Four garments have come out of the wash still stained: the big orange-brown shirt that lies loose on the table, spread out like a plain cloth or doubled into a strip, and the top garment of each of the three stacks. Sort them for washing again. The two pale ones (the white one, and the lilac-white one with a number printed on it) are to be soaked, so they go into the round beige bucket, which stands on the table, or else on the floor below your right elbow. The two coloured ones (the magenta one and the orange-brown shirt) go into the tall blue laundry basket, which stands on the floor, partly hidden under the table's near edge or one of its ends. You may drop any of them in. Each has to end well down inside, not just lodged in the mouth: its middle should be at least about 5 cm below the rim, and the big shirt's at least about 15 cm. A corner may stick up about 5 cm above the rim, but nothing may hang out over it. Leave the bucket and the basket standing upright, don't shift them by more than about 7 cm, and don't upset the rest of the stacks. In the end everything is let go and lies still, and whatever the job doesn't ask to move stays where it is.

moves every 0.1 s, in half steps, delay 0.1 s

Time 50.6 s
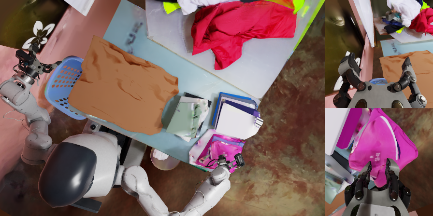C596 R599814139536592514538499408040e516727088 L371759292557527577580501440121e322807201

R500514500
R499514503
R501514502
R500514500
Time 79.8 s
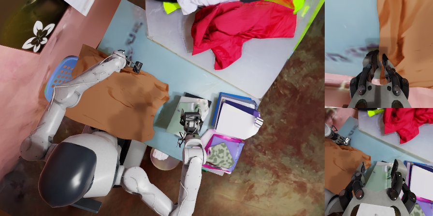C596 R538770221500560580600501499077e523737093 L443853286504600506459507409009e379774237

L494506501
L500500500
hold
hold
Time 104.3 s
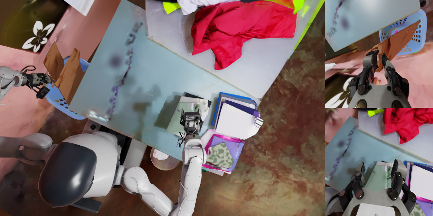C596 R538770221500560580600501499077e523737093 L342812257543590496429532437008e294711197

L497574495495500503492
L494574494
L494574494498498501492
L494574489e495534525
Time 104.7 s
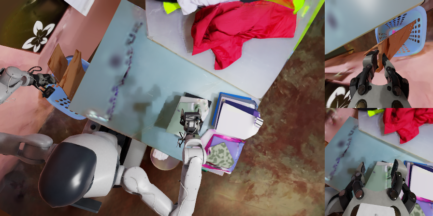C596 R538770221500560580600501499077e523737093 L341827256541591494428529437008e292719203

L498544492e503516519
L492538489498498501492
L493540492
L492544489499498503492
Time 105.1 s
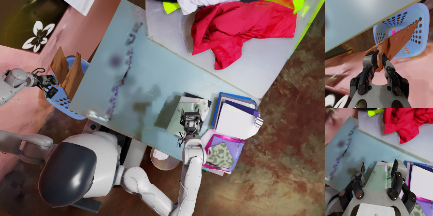C596 R538770221500560580600501499077e523737093 L340837255541591495429529436008e292724206

L492536489
L495524491
L494520494500498500492
L494520494
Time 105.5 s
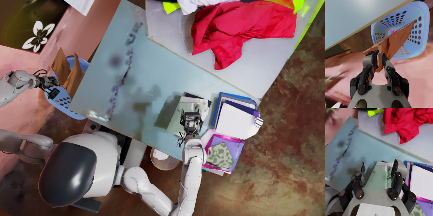C596 R538770221500560580600501499077e523737093 L339843253541591495429528435008e290728206

L493518492e504502507
L496516493e504500507
L494514494
L495514496
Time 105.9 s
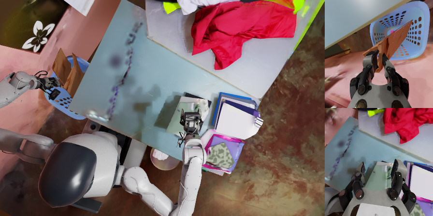C596 R538770221500560580600501499077e523737093 L339846252541591495429528435008e291729207

L495514496500498500492
L496510497
L497506499
L499504498
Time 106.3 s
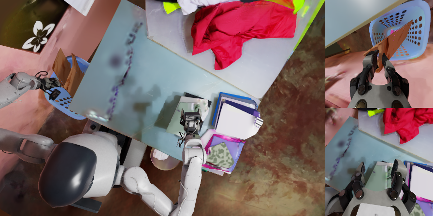C596 R538770221500560580600501499077e523737093 L338847251541591496430528435008e290730207

hold
hold
hold
hold
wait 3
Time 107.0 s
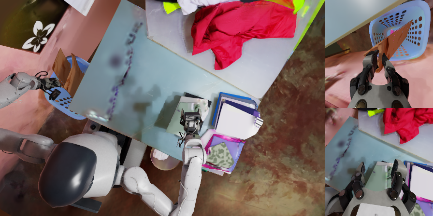C596 R538770221500560580600501499077e523737093 L338848251541591496430528434008e290730207

L500500500500500500540
L500500500500500500540
L500500500500500500540
L500500500500500500523
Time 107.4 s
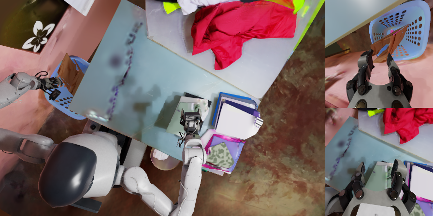C596 R538770221500560580600501499077e523737093 L338848251541591496430528434043e290730207

L500500500500500500510
hold
hold
hold
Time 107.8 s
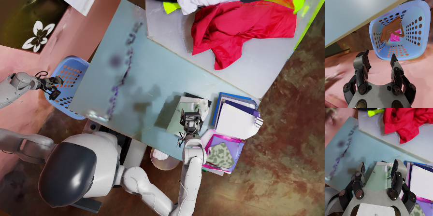C596 R538770221500560580600501499077e523737093 L338848251541591496430528434058e290730207

hold
hold
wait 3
L502478499
L504454500
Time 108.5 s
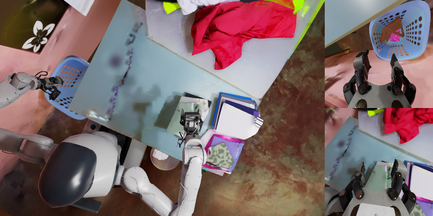C596 R538770221500560580600501499077e523737093 L338847251541591496430528434058e291728207

L511416503504502500500
L520392503
L526382502504502498500e556390477
L532382501e559396470
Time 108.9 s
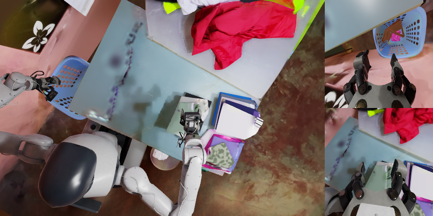C596 R538770221500560580600501499077e523737093 L342830251542591497430530435058e296714204

L530396497503504501500
L536404499505504497500
L534422500
L528438501504504498500e527464474
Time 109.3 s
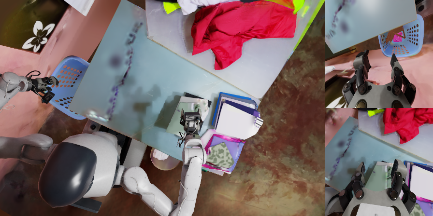C596 R538770221500560580600501499077e523737093 L348810250543590497430531436058e305699198

L516468500e521478489
L505490502
hold
hold
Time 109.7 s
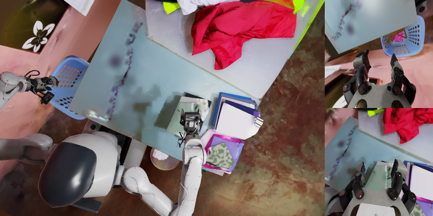C596 R538770221500560580600501499077e523737093 L351804251544590498429533437058e308695195

hold
hold
hold
hold
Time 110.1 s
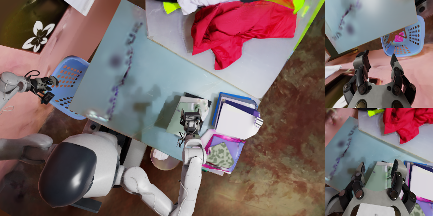C596 R538770221500560580600501499077e523737093 L351804251544590498429533437058e308695195

hold
hold
hold
hold
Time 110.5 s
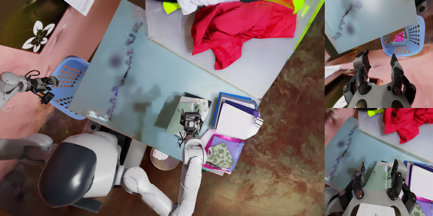C596 R538770221500560580600501499077e523737093 L351804251544590498429533437058e308695195

hold
hold
hold
hold
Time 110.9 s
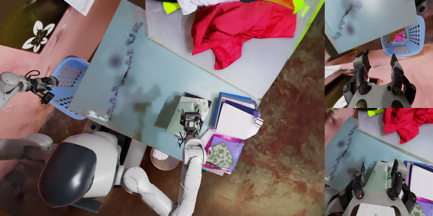C596 R538770221500560580600501499077e523737093 L351804251544590498429533437058e308695195

done
